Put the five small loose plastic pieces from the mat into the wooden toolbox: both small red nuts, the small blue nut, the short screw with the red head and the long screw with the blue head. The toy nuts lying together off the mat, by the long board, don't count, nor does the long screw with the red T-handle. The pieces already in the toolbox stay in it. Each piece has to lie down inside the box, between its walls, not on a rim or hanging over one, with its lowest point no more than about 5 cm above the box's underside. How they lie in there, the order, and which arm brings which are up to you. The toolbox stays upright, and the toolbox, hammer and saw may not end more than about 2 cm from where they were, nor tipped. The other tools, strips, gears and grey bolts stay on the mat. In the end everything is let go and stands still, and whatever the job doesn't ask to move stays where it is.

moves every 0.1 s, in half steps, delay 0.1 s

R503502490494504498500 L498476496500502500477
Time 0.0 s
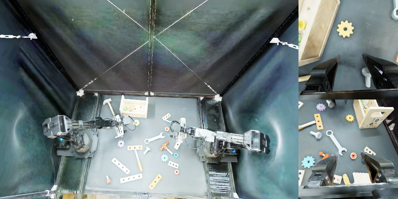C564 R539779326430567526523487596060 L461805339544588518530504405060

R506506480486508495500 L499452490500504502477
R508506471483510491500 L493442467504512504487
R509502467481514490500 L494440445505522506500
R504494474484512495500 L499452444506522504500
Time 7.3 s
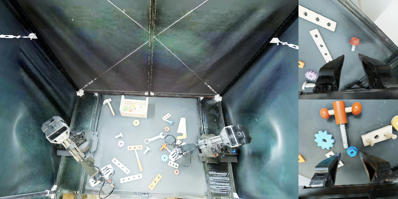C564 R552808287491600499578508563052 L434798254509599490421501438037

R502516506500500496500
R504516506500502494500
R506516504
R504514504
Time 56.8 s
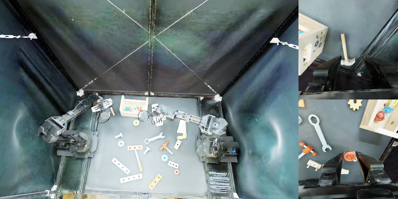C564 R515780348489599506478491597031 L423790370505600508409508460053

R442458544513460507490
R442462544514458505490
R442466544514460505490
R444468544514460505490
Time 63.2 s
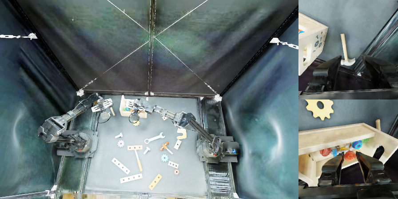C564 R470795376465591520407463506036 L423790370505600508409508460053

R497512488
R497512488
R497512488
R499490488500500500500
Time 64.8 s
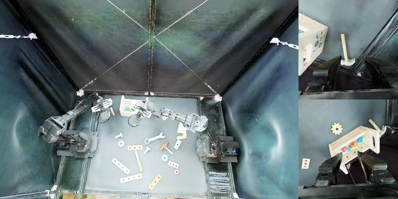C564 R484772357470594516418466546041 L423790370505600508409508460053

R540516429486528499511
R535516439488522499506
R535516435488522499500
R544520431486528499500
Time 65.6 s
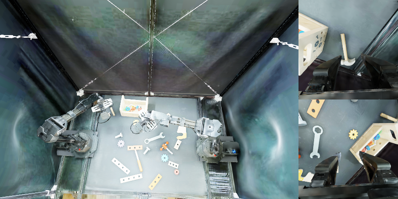C564 R496774338473596513439473575051 L423790370505600508409508460053

R537522437488524497500
R546526431486530495500
R539522441490522497500
R539522437490522497500
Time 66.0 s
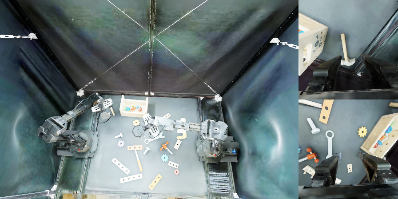C564 R502775329475596511454479586051 L423790370505600508409508460053

R544526433488528495500
R539524443490524495500
R539526437490522495500
R545528433488528495500
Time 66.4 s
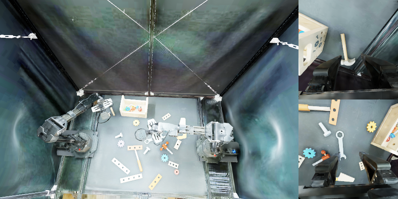C564 R508777319477597509469484594051 L423790370505600508409508460053

R541526443491522493500
R543528439491522493500
R547530434491528493500
R541526443493524493500
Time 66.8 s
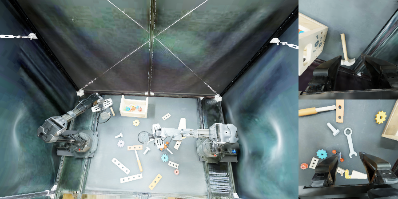C564 R514779310479598507486490599051 L423790370505600508409508460053

R541528437491522493500
R547530436491528493500
R542528447493524493500
R545528439493522493500
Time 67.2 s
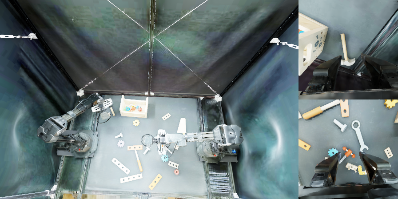C564 R521780301481598505504496600051 L423790370505600508409508460053

R549530434491528491500
R543528445493522491500
R545528441493524491500
R551532438493528491500
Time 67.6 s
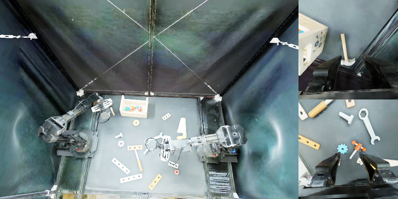C564 R527782291483598503521501598051 L423790370505600508409508460053

R544530447495522492500
R547530442493522491500
R551532438493530489500
R544528447495524492500
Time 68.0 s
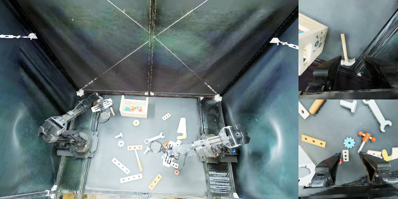C564 R533784282485599501539505592051 L423790370505600508409508460053

R547530444495522490500
R551532440495528490500
R546530452497522490500
R549530446497520490500
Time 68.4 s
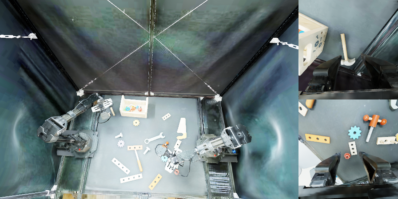C564 R539786272487599498555508583051 L423790370505600508409508460053

R551532444497526490500
R548532452497522490500
R544538457499516490500
R539544467499516490500
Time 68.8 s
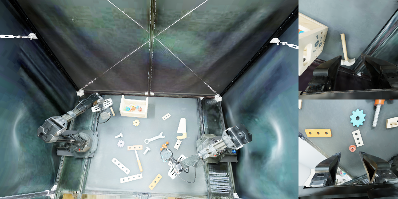C564 R545788263489599496568510573051 L423790370505600508409508460053

R534546473501514492500
R530548482503506492500
R523550492505502492500
R520548498505502492500
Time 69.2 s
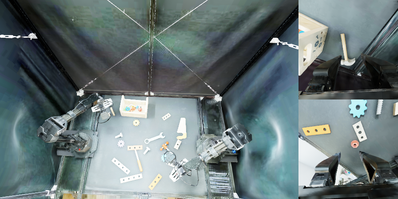C564 R548791258489599495574512567051 L423790370505600508409508460053

R520544498505500490500
R520544500505498490500
R518542501505500492500
R520540502505498492500
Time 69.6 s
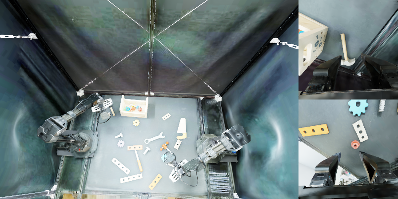C564 R549795257490599494575511565051 L423790370505600508409508460053

R518536503505498492500
R520534504505498492500
R520530504505498492500
R520528504505498492500
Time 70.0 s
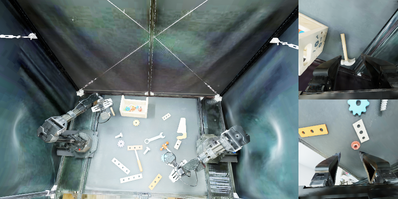C564 R549797257490599494575512565051 L423790370505600508409508460053

R520526504505498492500
R518526503507498493500
R518524503507498493500
R518524503505496492500
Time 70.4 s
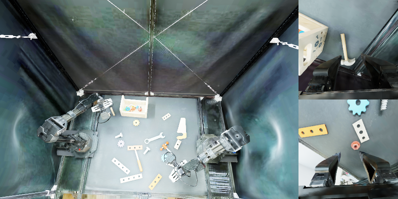C564 R549797257490599494575511565051 L423790370505600508409508460053

R518524503505496492500
R518524505505498492500
R518524505505496492500
R518524505507496493500
R518524505507498493500
R516524505504498494500
R516524505505498492500
R516522503505496492500
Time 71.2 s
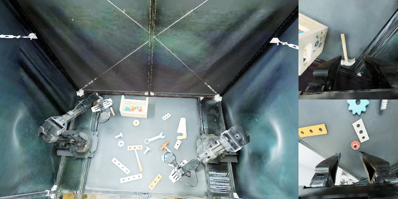C564 R549797257490599494575511565051 L423790370505600508409508460053

R516522505505498492500
R518524503505496492500
R516524505504496494500
R516522505506496495500
R516522505507498493500
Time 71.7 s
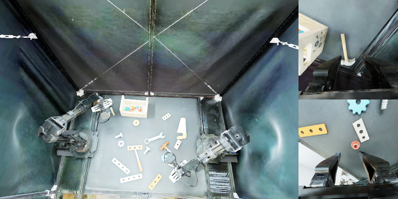C564 R549797257490599494575511565051 L423790370505600508409508460053

R518522505507498493500
R516522503504498494500
R516522503504496494500
R516522503504496494500
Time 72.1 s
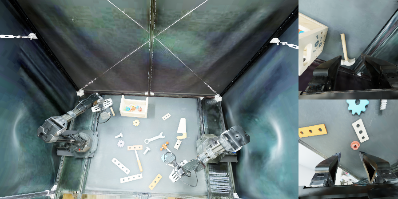C564 R549797257490599494575511565051 L423790370505600508409508460053

R516522505505498492500
R516522505505498492500
R518528505507496493500
R520536506507496491500
R520536506507496489500
R519538508509496489500
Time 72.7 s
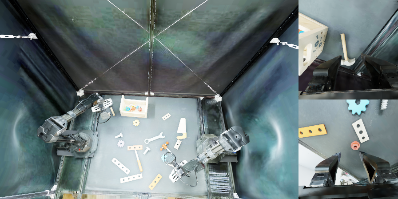C564 R549798257491599495576510565051 L423790370505600508409508460053

R521540508509496489500
R519536508509496491500
R519536508507496491500
R519538508507496489500
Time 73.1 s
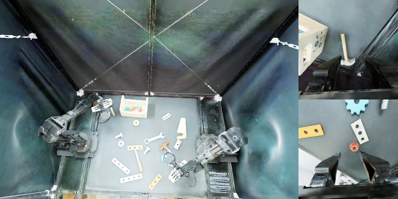C564 R550801257493600497575507565051 L423790370505600508409508460053

R521538508509498489500
R521538508509498489500
R521536508507496489500
R521534508507496489500
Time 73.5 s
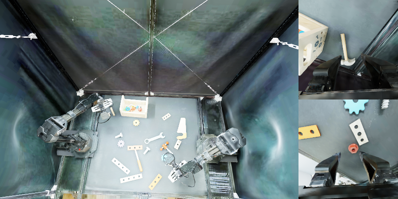C564 R550804258496600498576504565051 L423790370505600508409508460053

R519536508507498491500
R519536508507496491500
R519534508507496491500
R521536510509498489500
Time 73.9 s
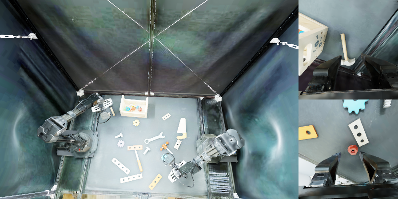C564 R551806258498600499576502566051 L423790370505600508409508460053

R521536510509496489500
R521534510507496491500
R519534508507498491500
R519536508507498491500
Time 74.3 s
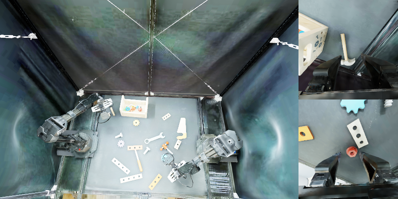C564 R551809259500600501575499566051 L423790370505600508409508460053

R519534508507496491500
R519534508507496491500
R519534508507498491500
R500500500500500500500
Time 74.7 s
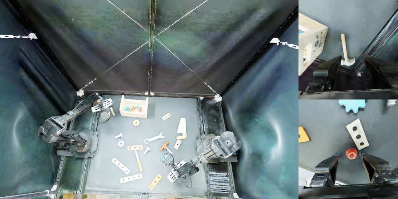C564 R552811259502600502575497566051 L423790370505600508409508460053

R500500500
R502504500
R506508502
R508510503
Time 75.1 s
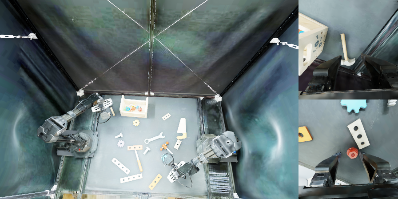C564 R551810258501600501576498566051 L423790370505600508409508460053

R506510502
R508510503502500496460
R506510502502500496460
R506510502502500498463
R508512505502498496477
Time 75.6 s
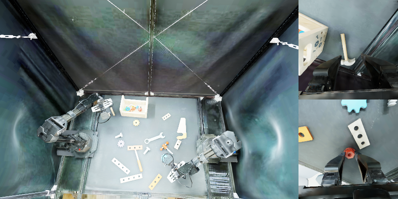C564 R551810258501600501576499565024 L423790370505600508409508460053

R510512505502498496477
R510512505502500496477
R510500505
R510488505
R507464507
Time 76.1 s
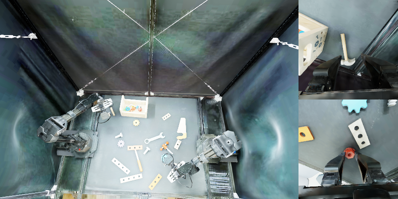C564 R551809258501600501576499565024 L423790370505600508409508460053

R505446508
R490436529506502500490
R474434548506504502490
R462454567508506505490
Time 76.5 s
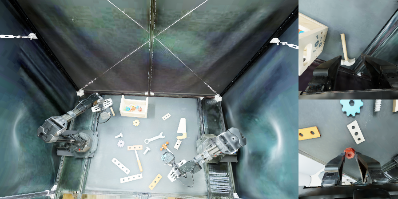C564 R549798260499600501577500564024 L423790370505600508409508460053

R458474573508508505490
R458488573508508505490
R472496548506504502490
R472498548506504502490
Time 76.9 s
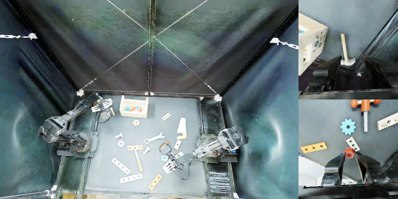C564 R542791272495600504580502560024 L423790370505600508409508460053

R467498556506504502490
R458494569506508504490
R470500552506506502490
R472502550506504500490
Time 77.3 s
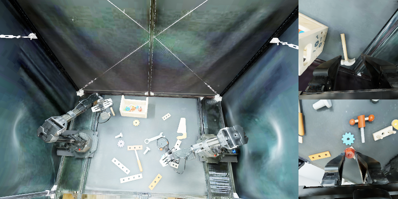C564 R535788281491599506583504556024 L423790370505600508409508460053

R466502553506504502490
R458498567506506502490
R470504550506506502490
R470506548506504500490
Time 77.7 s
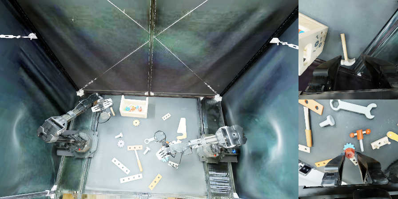C564 R529786291487599508585506553024 L423790370505600508409508460053

R464504553506504502490
R456498567506506504490
R470504550504504502490
R470504548504504502490
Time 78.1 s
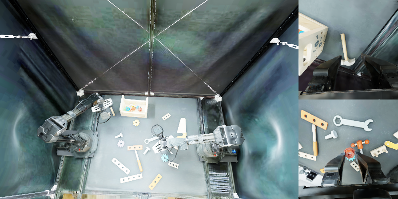C564 R523783300484598511586509550024 L423790370505600508409508460053

R464504553504504502490
R455500567504506504490
R470506550504506500490
R470504548504506502490
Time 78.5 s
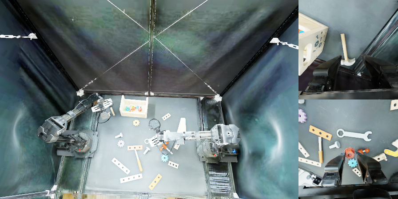C564 R516781309480597513588512546024 L423790370505600508409508460053

R462502553504504504490
R455498565504506504490
R468502550
R468506548502504502490
